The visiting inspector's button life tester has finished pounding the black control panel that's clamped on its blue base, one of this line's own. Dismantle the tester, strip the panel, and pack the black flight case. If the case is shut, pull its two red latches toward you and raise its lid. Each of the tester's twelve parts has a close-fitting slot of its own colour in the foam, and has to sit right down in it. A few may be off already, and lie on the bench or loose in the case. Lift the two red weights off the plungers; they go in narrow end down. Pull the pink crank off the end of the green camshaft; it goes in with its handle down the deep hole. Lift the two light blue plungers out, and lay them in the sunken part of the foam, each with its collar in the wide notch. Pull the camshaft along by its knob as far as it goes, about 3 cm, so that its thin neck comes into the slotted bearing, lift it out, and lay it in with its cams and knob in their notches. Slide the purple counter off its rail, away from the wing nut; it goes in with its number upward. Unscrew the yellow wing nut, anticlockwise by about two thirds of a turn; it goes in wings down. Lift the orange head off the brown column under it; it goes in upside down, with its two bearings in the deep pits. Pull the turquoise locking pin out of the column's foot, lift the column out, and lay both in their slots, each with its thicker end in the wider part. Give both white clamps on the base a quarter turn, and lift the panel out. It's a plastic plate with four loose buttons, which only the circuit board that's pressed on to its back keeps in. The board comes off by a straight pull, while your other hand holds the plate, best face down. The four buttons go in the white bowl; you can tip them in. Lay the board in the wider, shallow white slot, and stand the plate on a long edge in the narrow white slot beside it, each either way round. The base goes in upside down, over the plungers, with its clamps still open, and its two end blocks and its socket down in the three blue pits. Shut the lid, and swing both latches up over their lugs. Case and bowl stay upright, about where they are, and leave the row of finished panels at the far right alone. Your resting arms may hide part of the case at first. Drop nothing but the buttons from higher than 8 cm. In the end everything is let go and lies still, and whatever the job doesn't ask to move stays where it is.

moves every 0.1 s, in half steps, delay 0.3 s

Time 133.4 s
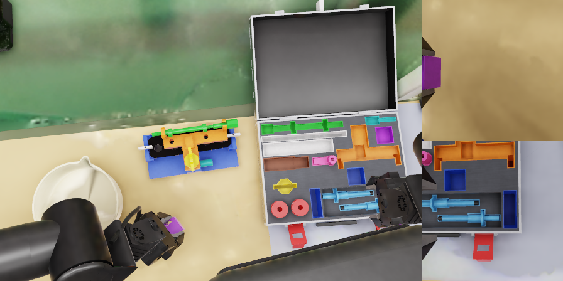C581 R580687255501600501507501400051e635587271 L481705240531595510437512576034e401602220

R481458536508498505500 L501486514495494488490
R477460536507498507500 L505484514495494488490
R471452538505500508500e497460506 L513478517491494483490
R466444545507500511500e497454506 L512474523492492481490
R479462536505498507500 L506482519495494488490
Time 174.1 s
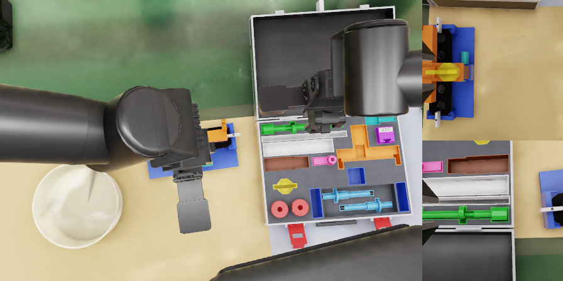C581 R552694295500600494494506600020e616600283 L491678275500600501401501484026e430564262

L502528500
L500528496498498500500
L502524498e498526502
L502518498e496524500
L502514496
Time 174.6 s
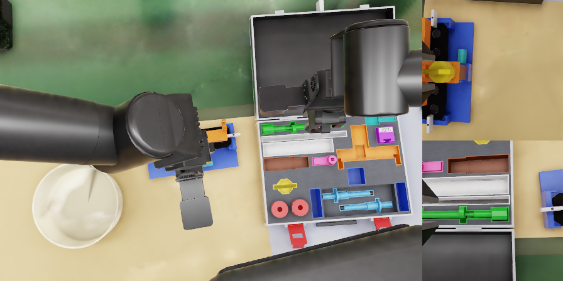C581 R552694295500600494494506600020e616600283 L491686275500600500402500482026e431569263

L500514498
L500516500
L500512500
L502506498
hold
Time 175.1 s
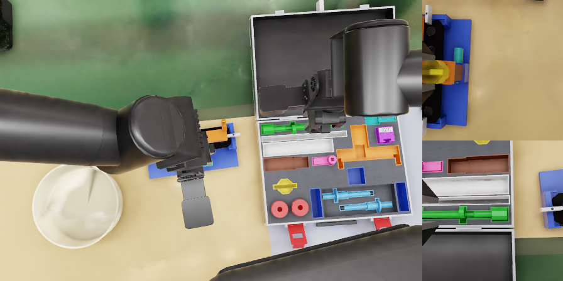C581 R552694295500600494494506600020e616600283 L491690275500600500402500481026e431573264

L502502498500500500475
L502502500500500500475
L502500498500500500486
L500500500500500500495
L500500500500500500495
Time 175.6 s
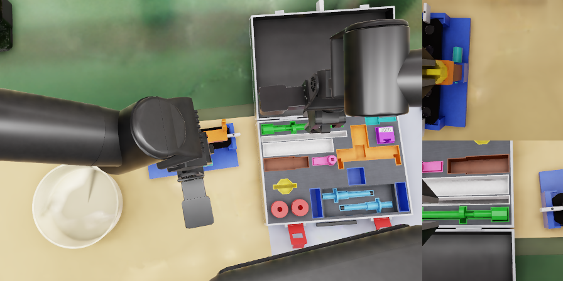C581 R552694295500600494494506600020e616600283 L491691275500600500402500481006e431574264

L500500500500500500495
L500500500500484500495
L500500500500468500495
L500500498500462500495e475530486
L500500498500462500495e475532484
L500500498500462498495
L500500498500462498495
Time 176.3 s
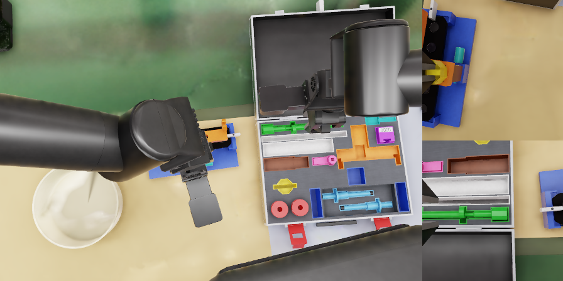C581 R552694295500600494494506600020e616600283 L491691275500600500407500464006e429577263

L500500498500462500495
L502500498500462500495
L502500498498462500495
L500500500498462498495
L502500500500462498495
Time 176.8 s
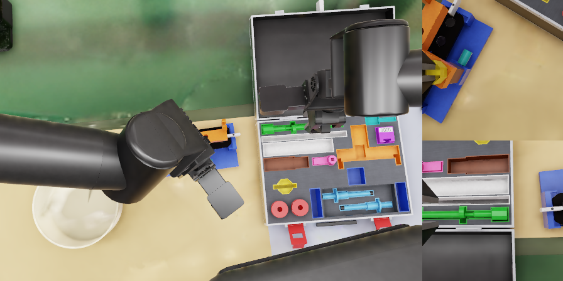C581 R552694295500600494494506600020e616600283 L491691275499600500427500432006e426584259

L502500498500462498495
L502500498500462498495
L502500500500462500495
L502500500500462500495
L502500500500462498495
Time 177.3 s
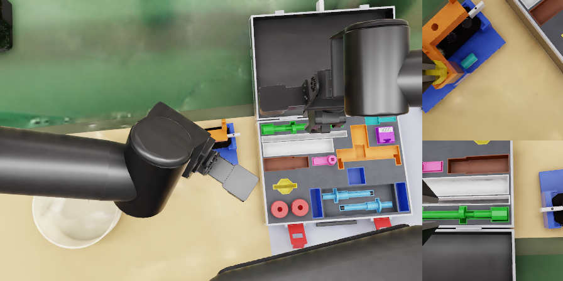C581 R552694295500600494494506600020e616600283 L490690275500600500454500411006e425593257

L504500500500462498495
L504500500500460498495
L504500500500460498495
L504500500500460498495
L504500500500478498495
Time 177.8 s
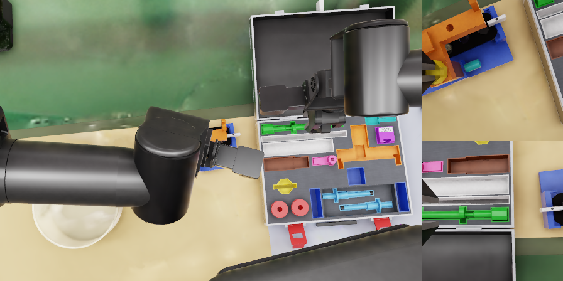C581 R552694295500600494494506600020e616600283 L490690275499600500484500401006e425602254

L504502500500494498495
hold
hold
L500500502500500500540
L500500502500500500540
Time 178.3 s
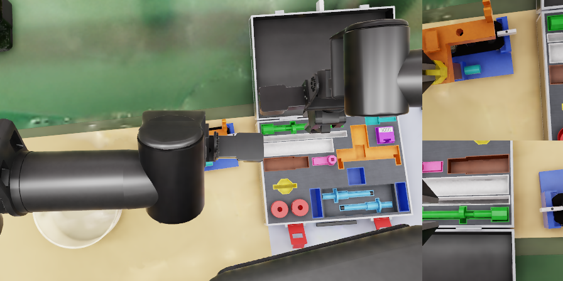C581 R552694295500600494494506600020e616600283 L491690275500600500501500400009e427610251

L500500500500500500540
L500500500500500500525
L500500500500500500513
L500500500500500500505
hold
hold
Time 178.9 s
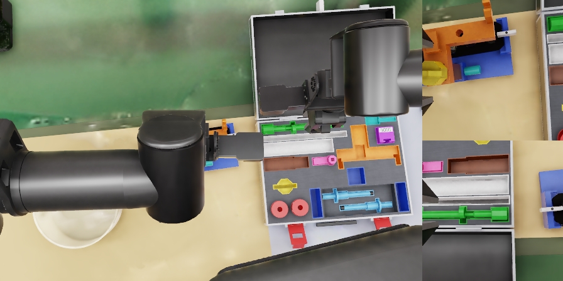C581 R552694295500600494494506600020e616600283 L491690275500600500501500400057e426607252

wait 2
L500500500500544500500
L500500500500590500500
L479494508504606504500
L477492514505604507500
L479494512505604507500
L483496511504604504500
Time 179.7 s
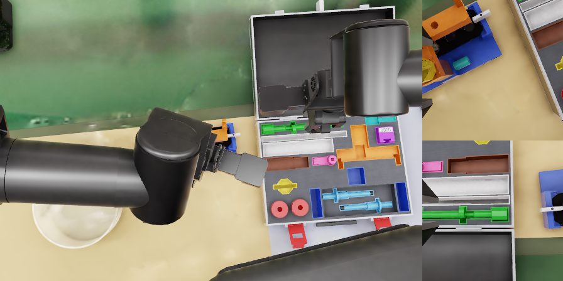C581 R552694295500600494494506600021e616600283 L493691273503600499442501418058e426592257

L483498511502604504500
L487498513504604504500
L491496511504604504500e542466522
L493496509502604502500e542478520
L497498510502604500500
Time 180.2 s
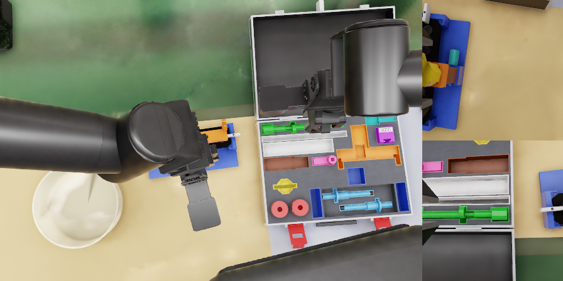C581 R552694295500600494494506600021e616600283 L492691274502600500400501492058e432575264

L499496508502604502500
L499496506502604504500e539494513
L499496506502604502500e521506508
L508498499498600498500
L507498493498602500500
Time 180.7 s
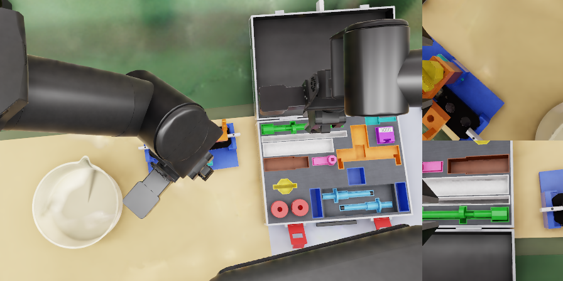C581 R552694295500600494494506600021e616600283 L490690275499600501440499580058e443568269

L502496496500560502500e506496501
L496498496500516502500e490508499
L502500496
L502500496
hold
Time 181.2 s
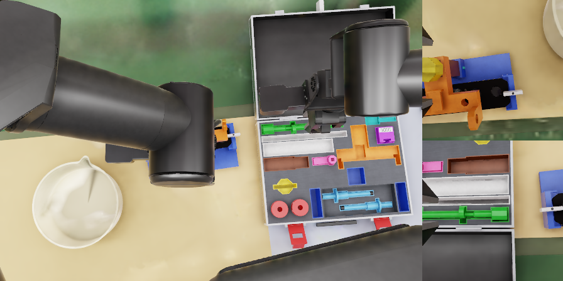C581 R552694295500600494494506600021e616600283 L490690276500600501499499600058e447567270

hold
L502500496
L506500497
L504498496e488516497
L502500500e488516497
L502502498500498500460
L502500500500498500460
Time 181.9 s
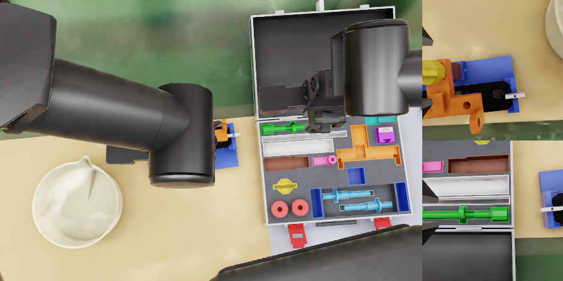C581 R552694295500600494494506600021e616600283 L491690275500600500499500600058e446569270

L500500504500498500460
L500500504502500500473
L500500502500500500486
L500500500500500500495
L500500500500500500495
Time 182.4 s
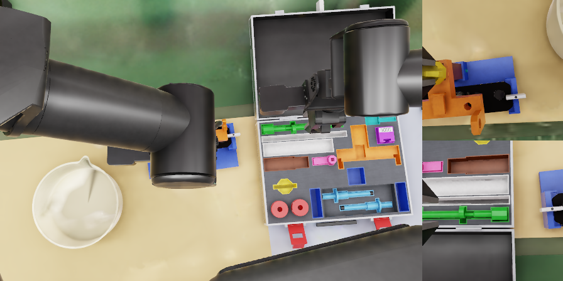C581 R552694295500600494494506600021e616600283 L491690275500600500498500600006e445570270

L500500500500500500495
L500500500500482500495
L500500500500466500495
L500500502500460500495
L500500500500460500495e467542489
L500500500500460500495e465544487
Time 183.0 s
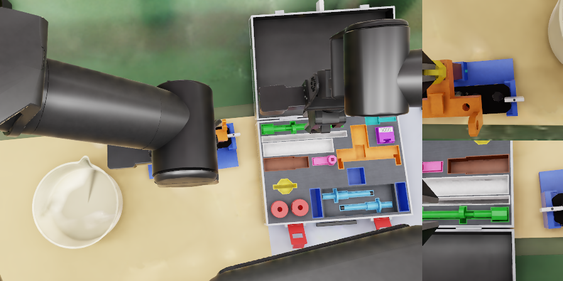C581 R552694295500600494494506600021e616600283 L491690275500600500483500598006e443573269

L504502498498458498495
L502502500500460498495
L502500502500460498495
L500500500500460498495
L500502502500460500495e473526486
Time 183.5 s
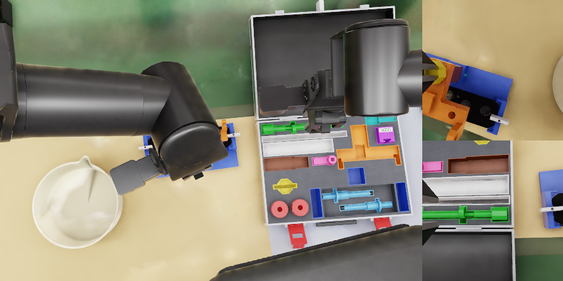C581 R552694295500600494494506600021e616600283 L491690275499600500452499588006e438579267

L500502500500460500495e473526484
L502502500500460498495
L500500500500460498495
L500500500500460500495
L500500500500460500495
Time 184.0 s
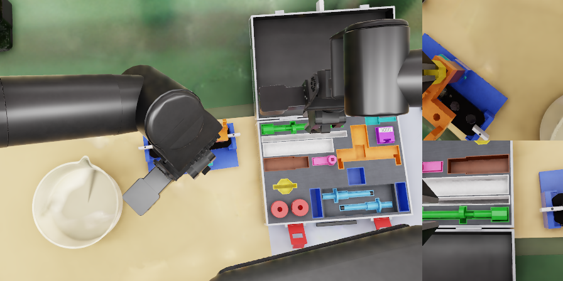C581 R552694295500600494494506600021e616600283 L491690275500600501423499564006e432584263

L500500500500460498495
L498500500500460498495
L500500500500460500495
L500500500500460500495
L500500500500460500495
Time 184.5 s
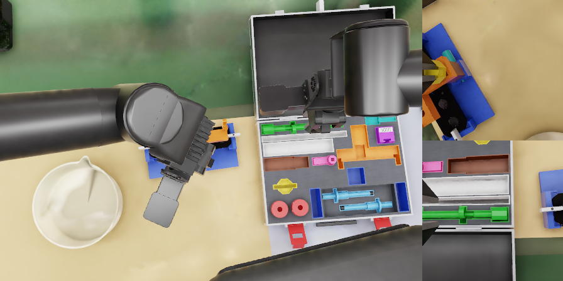C581 R552694295500600494494506600021e616600283 L491690275500600500405500532006e426588259

L500500500500460498495
L500500500500460498495e478528474
L500500500500458500495
L500500500500458500495
L500500500500460498495
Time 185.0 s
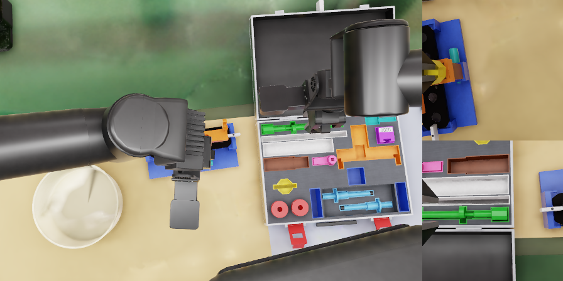C581 R552694295500600494494506600021e616600283 L491690275500600500400500496006e421593254

L500500500500460498495
L500500500500460500495
L500500500500460500495
L500500500500460500495
L500500500500460500495
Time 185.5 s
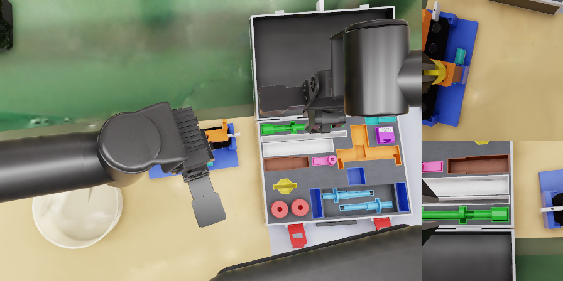C581 R552694295500600494494506600021e616600283 L491689275500600500410500456006e418599249

L500500500500460500495
L500500500500460498495
L500500500500460498495e504534482
L500500500500458500495
L500502500500458500495
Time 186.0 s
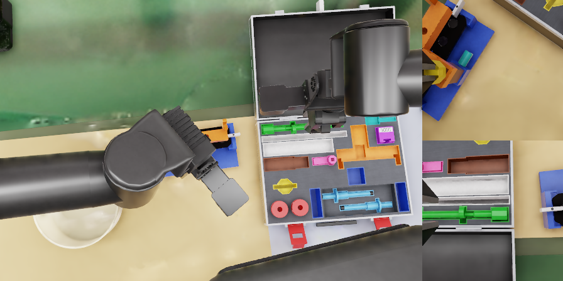C581 R552694295500600494494506600021e616600283 L491689275500600500429500430006e418605246

L502502500502460500495
L504500500502460500495
L504500500500460498495
L504500502500462498495
L504500502502460500495
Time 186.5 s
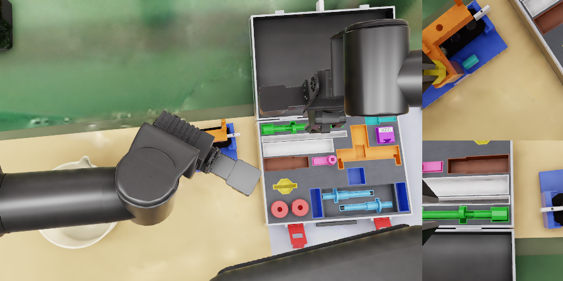C581 R552694295500600494494506600021e616600283 L491689275499600500460499408006e420612244

L504500500502460500495
L504500500500460498495
L502500502500476498495
L504500502
hold
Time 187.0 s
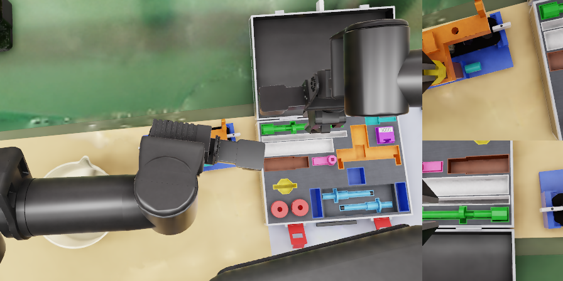C581 R552694295500600494494506600021e616600283 L490689275500600500496500400006e425617243

hold
L502488502
L502476502
L502456502
L500444502
L502462504e499488508
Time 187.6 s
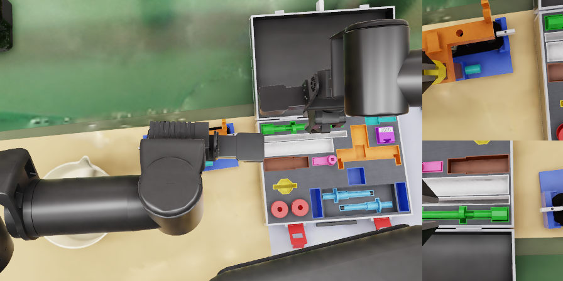C581 R552694295500600494494506600021e616600283 L491687275500600500499500400006e426618244

L500490500
hold
hold
R498488500509490509525 L500490502499498486495
R498478500517480516525 L501478506497494470495
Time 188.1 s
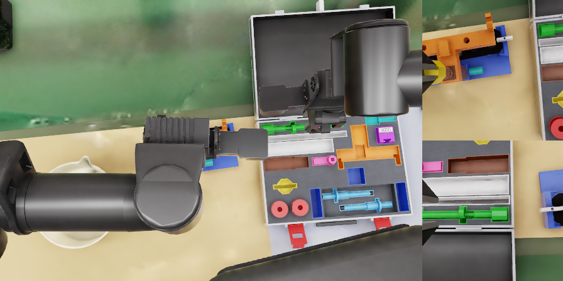C581 R552694295500600494494506600021e617599283 L491680275501600500499500400006e424616244

R502470498521476518517 L499474508495490461495
R502468496520476520500 L501474506495490461495
R503466494520476520500 L503476506495490461495
R505464494521476518500 L503476508495490461495
R503462492520476520500 L503476508495490463495
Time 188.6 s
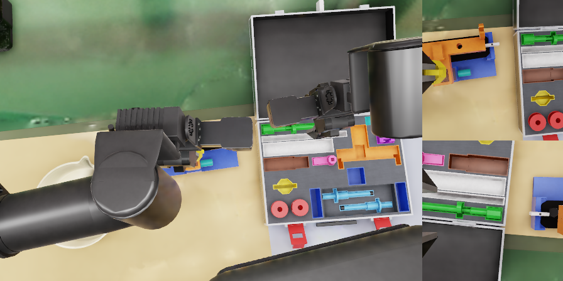C581 R551688295486599507478490597045e626594278 L492675277524597498502498400006e419621232

R503460492518476520500 L503478510493490463495
R503462490519476518500 L507478511493490463495
R501460492521476518500 L507478513493490463495
R501460490518478520500 L511478513493492461495
R503460492518478520500 L513478513493492461495
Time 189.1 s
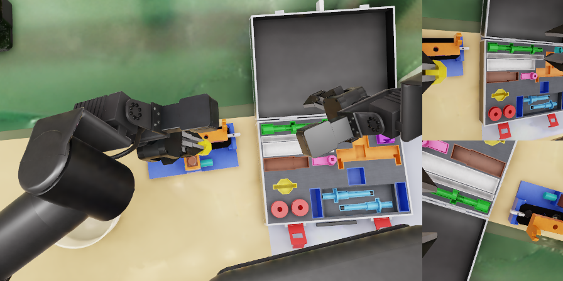C581 R550678295465591521460465585045e640586266 L495668279556583497506492401006e417628217

R503460494519478518500 L515478513491492463495
R501462494519478518500 L517478514491494463495
R498462496520478520500 L519478514491494463495
R498464498520478520500 L519478514491494463495
R498464498520478520500 L523478514489494463495
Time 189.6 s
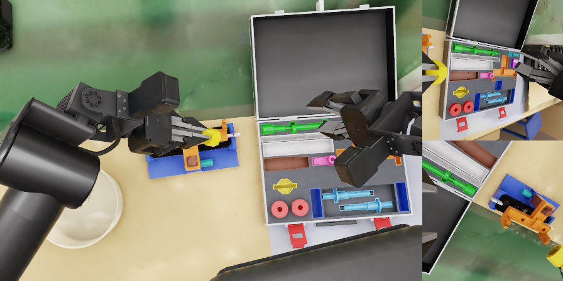C581 R548666292444579526451443566045e649582250 L499661283581559495507483402006e421633209

R496464500520478520500 L525478514487494463495
R496466500520478520500 L527478514487494463495
R494468499522478518500 L527478514487494463495
R492472501522478518500 L529480513485496463495
R488474501520476520500 L531480513483496464495
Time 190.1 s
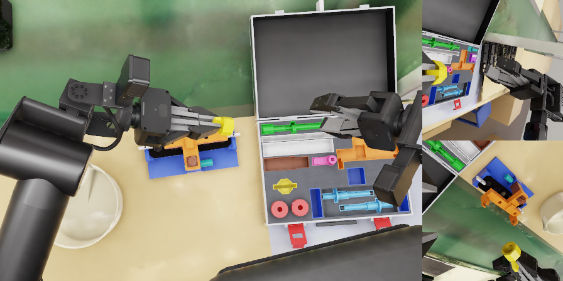C581 R546657290424561524452423543045e652581241 L505655286596529496504471404006e429640207

R488478501520476520500 L535482513481494466495
R486480501520476520500 L535484513481492468495
R484486501521476518500 L537492509477490470495
R482490500522476518500 L538496507475490470495
R488496501513486511500 L522498504485494483495
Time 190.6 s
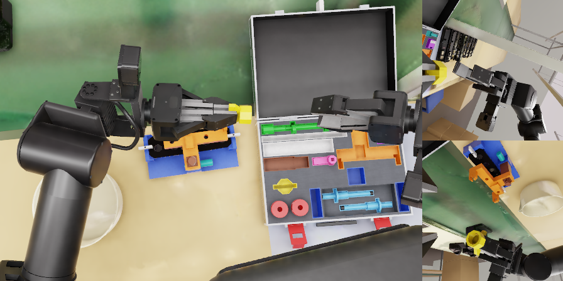C581 R543650289410541516461409517045e652581243 L512649289600498498498457410006e440645207

R488500499509488511500 L518504502485492487495
R484500499513484515500 L518506502481488484495
R486504497511484511500 L520508496481490486495e506504480
R494504497504492504500 L512510495485492491495e489498483
L505516492488494495495
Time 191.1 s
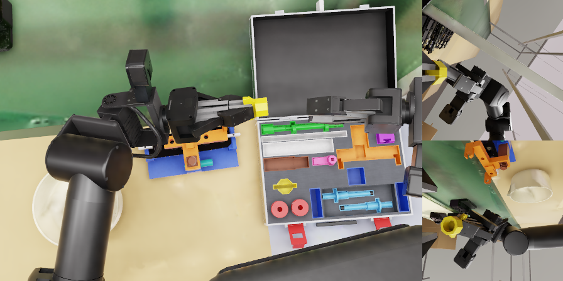C581 R539648290404526506473404497045e649582250 L519649291598481509496443418006e449648204

L507518491488494495495
L507514493489492493495
L507512493489492493495
L505508494492494495495e489498487
L502502496e482496496
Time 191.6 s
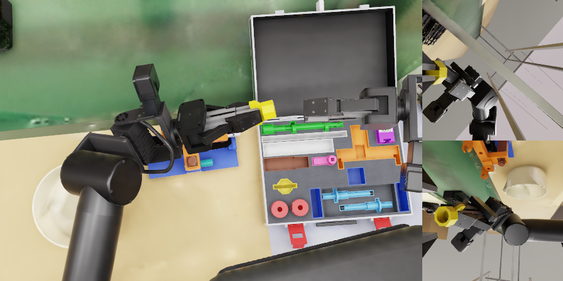C581 R539648289403525503475403494045e648583253 L521652289595476518497434425006e450649200

L500506498
hold
hold
hold
hold
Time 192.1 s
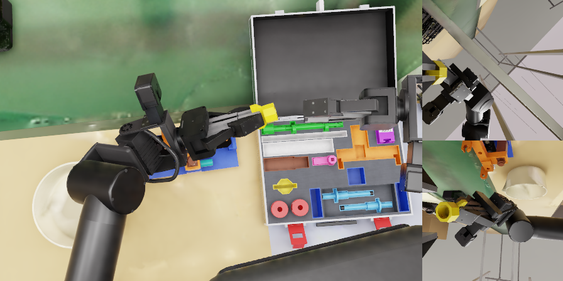C581 R538648289403524503475403494045e647583254 L522653289594474521498432427006e449649197

R480504500502500498500
R466508501504502496500
R470506495
R476506496
R476508500
R478508498
R482506496
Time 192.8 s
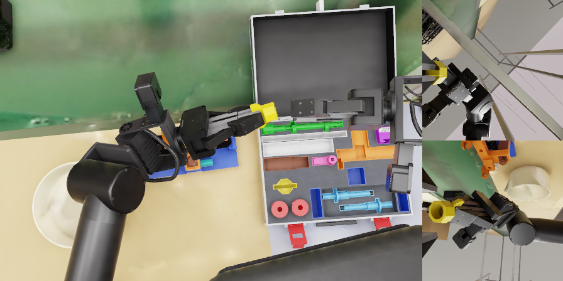C581 R533649290403526505474404493045e646584257 L522653289594474521498432427006e449649197

R486504499
R486504499
R486506499
R486506499
R490504499
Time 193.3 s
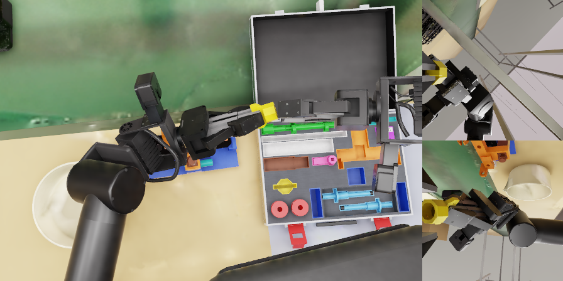C581 R528650290403526504474404493045e644585260 L522653289594474521498432427006e449649197

R496502500
hold
R500502500500500498460
R500502500500500498460
R498500500500500500467
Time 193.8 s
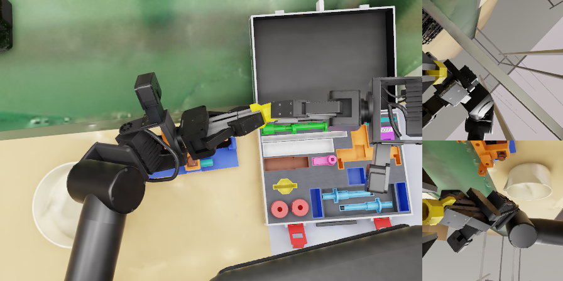C581 R527651290403526504474404493039e643586262 L522653289594474521498432427006e449649197

R498500500500500500473
R500498500500500500473
R500498500500500500473
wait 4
L500500498500500500514
L500500498500500500508
L500500500500500500506
hold
